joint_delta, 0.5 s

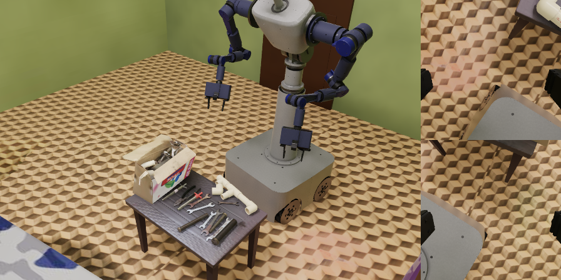R joints -87 78 83 -136 15 77 -18, 377 -233 290, 38 24 -89, 53 -85 0, 82. L joints 72 111 -74 -109 38 82 -39, 367 362 259, 28 19 -94, 53 -85 -1, 82. Base. Head 0 75. Camera 1662 1268 1408, -53 -64 -56, -77 64 0

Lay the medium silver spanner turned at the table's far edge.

B525505484 E500499
